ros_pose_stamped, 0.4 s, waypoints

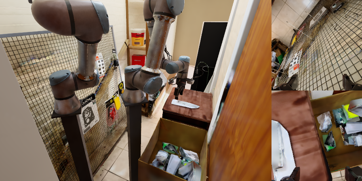R 10 -589 145, 0 0 -100, -58 81 0, 88. L 372 140 625, 50 0 -87, 0 100 0, 87. Camera -841 14 720, 85 -25 -46, -28 -96 0
right_pose: {position: {x: 0.0098, y: -0.5887, z: 0.1449}, orientation: {x: 0.304, y: -0.953, z: -0.001, w: 0.002}}
right_gripper: {position: 0.0876}
left_pose: {position: {x: 0.3724, y: 0.1404, z: 0.6254}, orientation: {x: 0.000, y: 0.966, z: 0.001, w: 0.258}}
left_gripper: {position: 0.0870}

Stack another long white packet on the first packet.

right_pose: {position: {x: -0.0875, y: -0.6146, z: 0.0548}, orientation: {x: 0.090, y: -0.996, z: -0.001, w: 0.001}}
left_gripper: {position: 0.0876}
